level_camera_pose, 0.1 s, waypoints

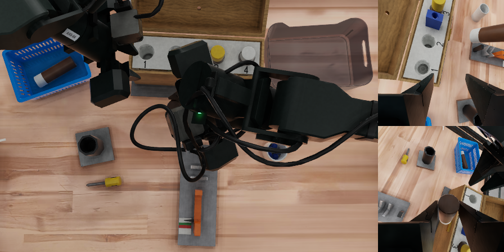R -19 656 102, -60 79 13, -29 -36 89, 26. L -98 691 180, 49 86 -15, 13 -24 -96, 44. Camera 858, 0 99 11, 100 0 0
R495664275440579513471464589026 L476673295549586485513476404044

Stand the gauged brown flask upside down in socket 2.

R494665289430571507489480597000 L475673295548586485514476404044
